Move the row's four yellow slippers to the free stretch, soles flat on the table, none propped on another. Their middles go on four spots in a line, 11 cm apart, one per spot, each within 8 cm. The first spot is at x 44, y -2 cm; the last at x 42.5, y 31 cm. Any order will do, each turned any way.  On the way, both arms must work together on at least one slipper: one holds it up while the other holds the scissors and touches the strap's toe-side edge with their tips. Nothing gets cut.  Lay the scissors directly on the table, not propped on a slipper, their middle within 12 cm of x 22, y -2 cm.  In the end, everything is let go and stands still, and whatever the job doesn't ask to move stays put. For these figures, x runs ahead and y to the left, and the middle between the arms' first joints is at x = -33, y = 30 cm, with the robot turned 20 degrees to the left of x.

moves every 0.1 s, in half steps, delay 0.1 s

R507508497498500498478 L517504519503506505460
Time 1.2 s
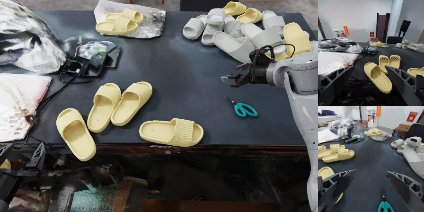C554 R565641389448559562577502563079e605631277 L407638316500525597600498500079e447664201

R511516494496498497478 L533508535506514511460
R515522492497498495488 L545514547506520513469
R517526495 L549514552508520515488
R519526493497500495500 L553514553508522515500
R522526491495500495500 L553516549508522515500
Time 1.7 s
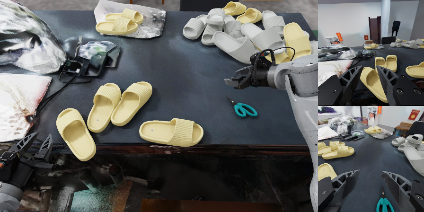C554 R568645388448561560577502564058e607631276 L416639326511519597599510487035e445664203

R521526493495498495500 L553516547507522517500
R519528493495498495500e517484493 L558518545507524517500
R522528491495500495500e518484491 L560518544509526518500
R524530490495500493500 L560520542509526518500
R522530491495498495500 L561520538509526520500
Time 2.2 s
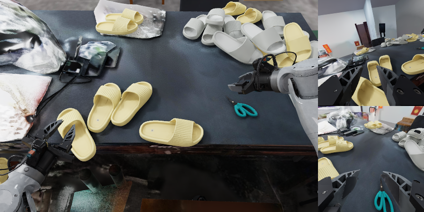C554 R572650386450565557576501565058e610628274 L430643338529514595591527468035e440663208

R520530491495498495500 L561518536511526520500
R522528491495498495500 L564518534511526520500
R520528491495498495500 L564520532509528522500
R523528493497500493500 L564520528511528522500
R522528491497500493500 L564520528511528522500
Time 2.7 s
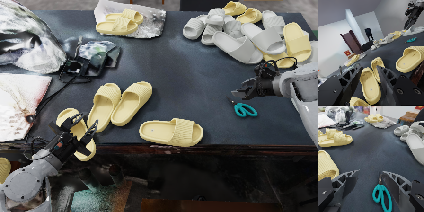C554 R577657384451569553575501567058e612627273 L447647346549512586574547452035e436661216

R522530491495498495500 L567522527511528522500
R522528491495498495500 L565518526511528522500
R522526491495500495500 L565520526511528522500
R520526491495498495500 L565518526511528522500
R522528491495498495500e509486497 L567518527511530522500
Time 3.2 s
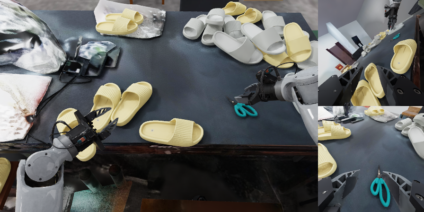C554 R581663381453573550574501568058e613626272 L463652353567515573548566442035e433657228

R522528491497500495500e509488495 L567518527511530522500
R522526491497500493500 L565518524511528522500
R520530489495498495500 L566518520513528522500
R522528491495498495500 L567518514513530522500
R521526493495498495500 L567520510511530522500
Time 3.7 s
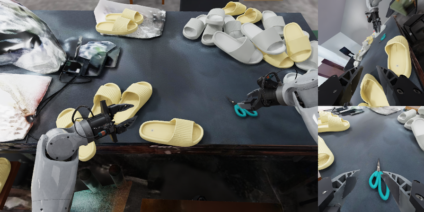C554 R586670379455576547573500569058e614624271 L480657358580522555518580442035e434651243

R521524493495498495500 L566520506510528524500
R521524493497500495500 L565520500512530524500
R519522493497500495500 L559516495511528522500
R517522493497498495500 L550516494509522518500
R515518494 L540512492508518513500
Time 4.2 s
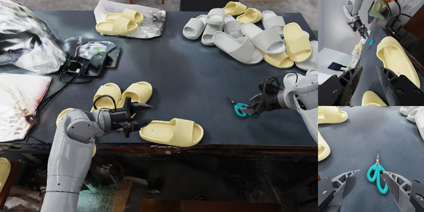C554 R590676377458580543572500570058e614624272 L497661358586534537487586450035e438645254

R509508497 L521508495503510507500
R509508495496500497500 L517506497503508507500
R509508497 L519508493503508509500e491486509
R509508497 L521506493503510509500e490486511
R507506497 L513508494503508509500
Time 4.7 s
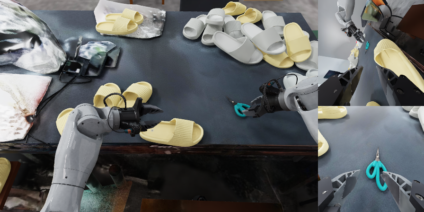C554 R592678377458581542571500570058e614623272 L503663356587539530476586456035e440642258

R507506497498500498500 L513506496503506507500
R508504499 L513504494503506505500
R508506499 L513502496503506505500
R506506499 L513504496503506505500e491488507
R504504499 L510504498e489486506
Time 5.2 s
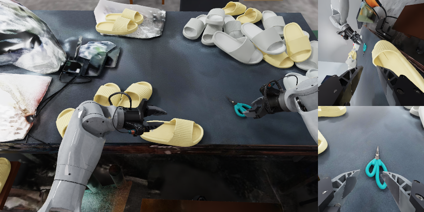C554 R593679376459581541571500570058e614623272 L506664355587542526470586460035e440641259

R504504499 L500506498
R504504499
hold
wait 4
R495516507 L514514504
R488532514500498498500 L527530510
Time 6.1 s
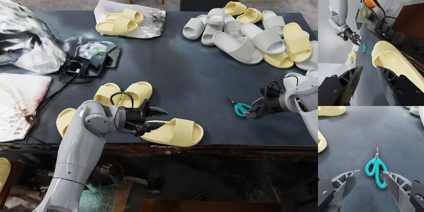C554 R594680376459582541571500570058e614624272 L507665355587543526469586460035e439639260

R481536515 L539538510
R481530515 L539538512498498502500
R486524514 L539530510
R488520510 L539524510e518486517
R491518509 L537520510e515484519
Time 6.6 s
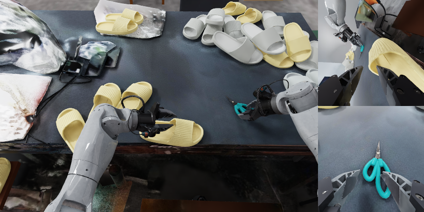C554 R591688379460582541570499571058e610627275 L516673358586543526469586460035e446639263

R491518507 L531520509
R491510505500500502460 L520512503500500500465
R495502503500500502460 L506504499500500500465
R495498503500498500460 L500502498500500500480
R496498501500498500460 L500504498500502500494
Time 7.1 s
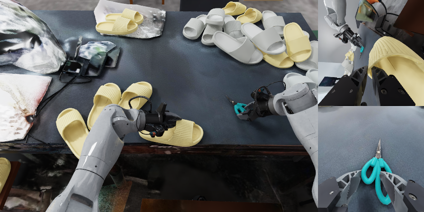C554 R590691380460582540570500571046e608628277 L521675360586543527469586460006e449637265

R494498501502500502460 L500504500500502500495
R496498501 L500502500500500502495
R496498501
R496478501 L500482498
R498460502 L500462498
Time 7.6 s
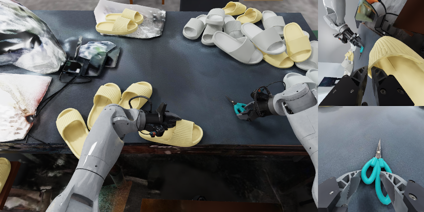C554 R590691380459582540570500571046e608628277 L521676360586544526468586459005e448637265

R504440503 L500442502
R504434503 L502432502
R503456505 L501452504e483486505
R503484505 L501478504e489488504
R502496500
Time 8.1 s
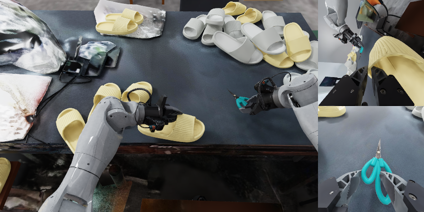C554 R589680380459582540570500571046e611625276 L521665360586544526469586459005e445636265

L502494502
L502494502
R504498501 L502494502
L502496500
L502496500
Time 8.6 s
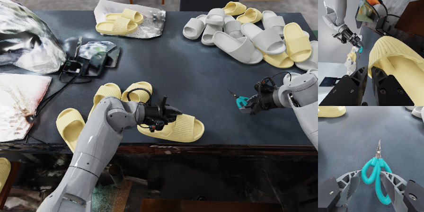C554 R589680380459582541570500571046e611624276 L521665360586544526468586459005e444635265

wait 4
R487484494500494498490 L489494504500496500496
R472466487501488496490 L476488508502490498496
R458456481503482494490 L468488509502488498496
R454456481503480492490 L470490508502488500496
R451458478503480492490 L470486508502488500496
R450456480503480494490 L469486507502488498496
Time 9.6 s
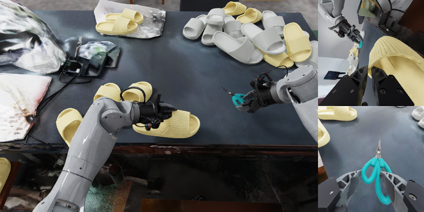C554 R581670377457582537561496579046e613621275 L516662362584543535473587458005e440637263

R449458478503480494490 L464486509500486498496
R448460480505480493490 L464486509500486500496
R445464477505480493490 L466484509502486500496
R445466477503480494490 L468484509502486498496
R443468475503480494490 L466484509502488498496
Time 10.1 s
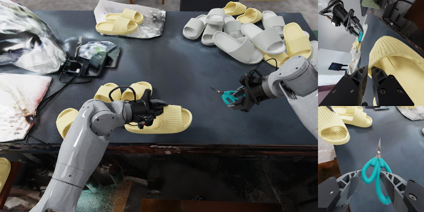C554 R568660371455584532546491588047e614618276 L507658365579542545479587456005e435639258

R443468477505480495490 L464484511502488500496
R441470477505480495490 L464484511502486500496
R439472476503480494490 L466486509502486498496
R435474474503480494490e493482517 L466486509502486498496
R435474476505480495490e493480519 L464486511502486500496
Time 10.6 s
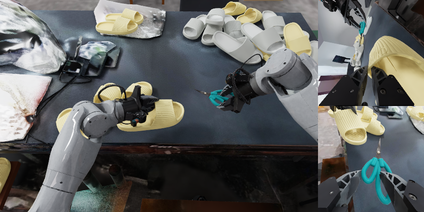C554 R554652365454585526530487594047e613616279 L499653367573540555485588455005e432640255

R441476479503482492490 L466484511502486500496
R436476482503484494490 L466484511502486498496
R433480488502486498490 L468486509502488498496
R442488493502490498490 L470490508500488500496
R452492497502492498490e487486520 L477490507500490500496
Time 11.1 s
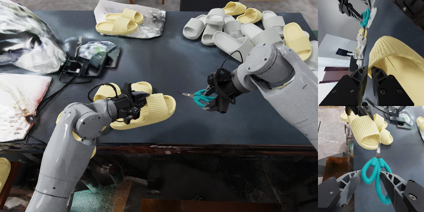C554 R539647361454586522517484597047e609614284 L491649370566539564491589455005e429641253

R470496495e496480512 L488496502
R482498499 L488498502500496500496
R479500503 L486498502
R475500502 L485496504502496500496
R480502501 L490498502
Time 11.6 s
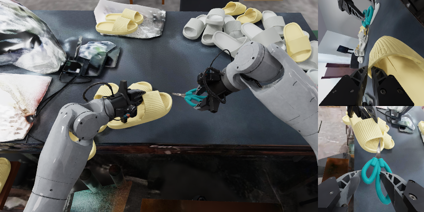C554 R532646361454586522514483597047e607612287 L487648371564538567493589455005e428641252

R484502501e497488508 L491498503500496500496
R484502501e497484508 L490498502
R490500502 L490498500500496500496
R488500500 L490500500
R488502500 L494500501
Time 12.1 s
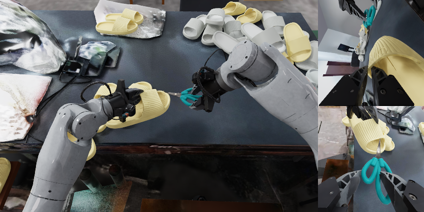C554 R529646361454586522514483597047e606611289 L486647372562538569495589455005e428641251

R492502499 L494500501
R496502499 L496502501
L496502501
L496502501
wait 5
R490508502
R483516505
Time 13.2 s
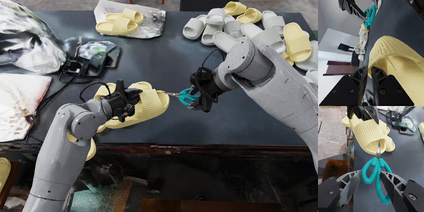C554 R527646361454586522514483597047e605611290 L485647372561538569495589455005e428641251

R485516504
R492516501
R494514501
R496512499
R498512498
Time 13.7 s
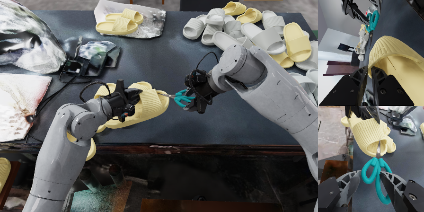C554 R524649362454586522514483597047e603613291 L485647372561538569495589455005e428641251

R498512498e504492499
R496514497e504492499
R500512498
R501508496
R503506496
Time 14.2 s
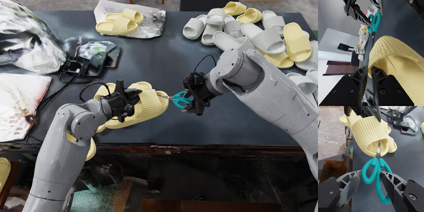C554 R523651362454586522514482597047e603612291 L484647372561538569495589455005e428641251

R503506496 L502498498
R503504496
R503504496
R503504496
R503504496
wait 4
R521494497498502502490
R543486495498506502490
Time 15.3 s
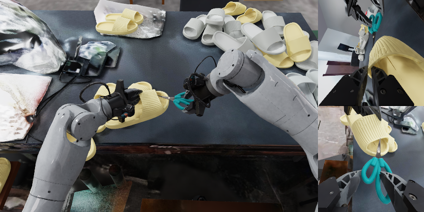C554 R524652361454586521514483598047e604612290 L485647372561538569495589455005e428641251

R563484498499512504490
R569484497499514504490
R571500497499514504490
R567512496499512504490
R567526496497512504490 L511504510500490502496
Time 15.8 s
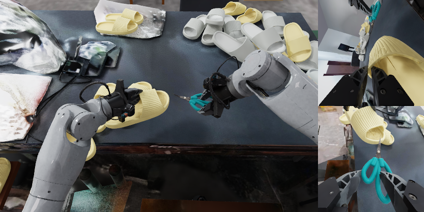C554 R539651359453585523523487596047e613609281 L485647372562538569495590456005e428642251

R567528498497512504490 L522506518500480502496
R567532496498512502490 L538510514502480498496
R569532499498514502490 L536516514502478498496
R567532496498514502490 L534524513500478500496
R569534499498514502490 L535524511500478500496
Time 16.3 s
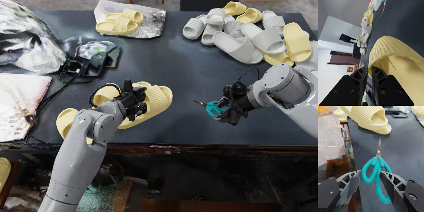C554 R554659357452584525533491594047e621604272 L489649377546537580503590456005e434645251

R567534498498512502490 L531532511500476500496
R567536498498512502490 L529538509500476500496
R567538496498514502490 L527544508500476500496
R568540494498514502490 L527544510500476500496
R568540494498512502490 L529544511498476500496
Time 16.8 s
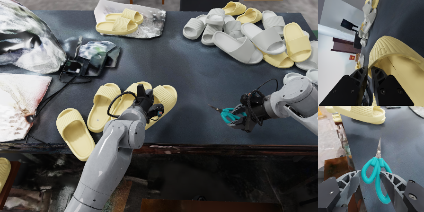C554 R569668355451583528542494590047e625597265 L495657380526537589513590459005e445649252

R565540496496512501490 L529542511498476500496
R565540498496512501490 L528540513500476500496
R563540498497512504490 L530540515500476502496
R540524500500510502490 L521528507498486502496
R532526501500508500490 L516526502498492500496
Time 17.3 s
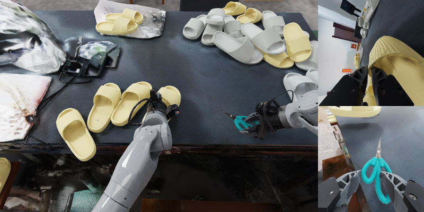C554 R583678353451582530551499586047e626594263 L500665384506537593522590463005e459650254

R528530502500506500490 L507526505500490500496
R530534501498506500490 L512528504500490500496
R516518502 L506518503
R508516503 L504516501
R503518505 L502516502
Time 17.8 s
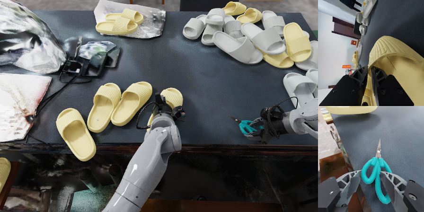C554 R589684353452582531554500584047e626596263 L502670385499537593525590465005e465650254

R504522503 L504516501500498500496
R505516505 L504514501
R505514505 L504512501
R503512505 L502512500
R503512505 L504510501500498500496
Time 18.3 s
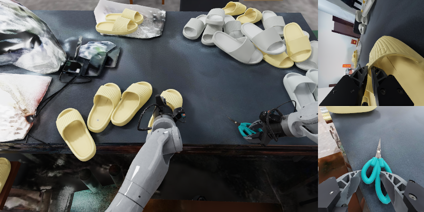C554 R589689353452582531554500584047e625598264 L503673386498536593525590465005e467650255

R503512505500502500490 L504510501
R503508507 L502508498e495496505
R503504507502502500514 L500506498500500500526e491496507
R503500505502502500510 L500500500500500502526
R502500502500500500508 L502500500500500502518
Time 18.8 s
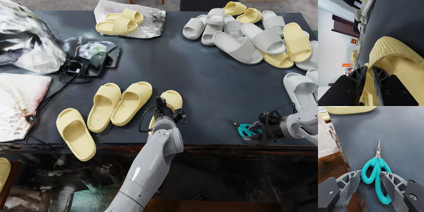C554 R589691353452582531554501584052e625599264 L503675386497537593526590465019e467649255

R501498504
R503498507
R499496506
R499498504
hold
